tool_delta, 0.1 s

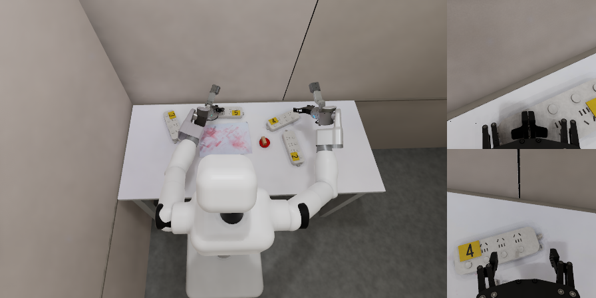R 435 1089 816, -17 71 69, 97 0 24, 72. L -30 1199 906, 27 65 71, 93 0 -36, 0. Camera 1250, 1 89 46, 100 -1 0

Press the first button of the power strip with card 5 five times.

R500500500500500500501 L491499506500500500500
